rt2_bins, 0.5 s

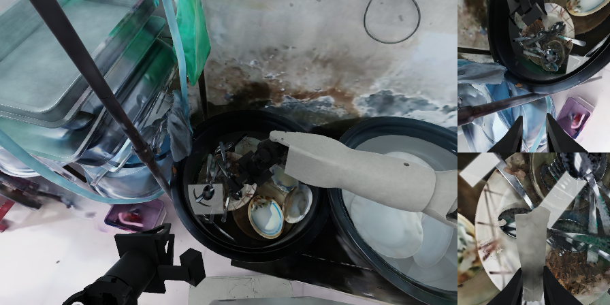R 458 -6 814, 0 30 -95, 76 62 19, 18. L 251 174 1054, 66 -25 -71, -75 -11 -66, 21. Base. Head -3 60. Camera 166 58 1511, 49 -2 -87, -3 -100 0

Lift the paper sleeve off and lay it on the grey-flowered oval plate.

0 146 78 132 108 121 143 218 128 128 128 128 128 128 193 128 128 128 128 128
